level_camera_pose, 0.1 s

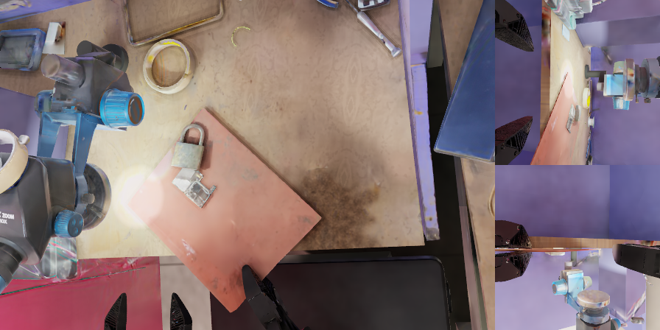R -244 699 -107, -54 -1 84, 0 -100 -1, 2. L -424 702 -144, -6 14 99, 100 0 6, 92. Camera 701, -33 94 8, 94 33 0
R439675223446499584500400499002 L394676214494514599600500506092

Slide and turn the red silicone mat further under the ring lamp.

R438674224436498577500400498000 L395676211493514599600500507092
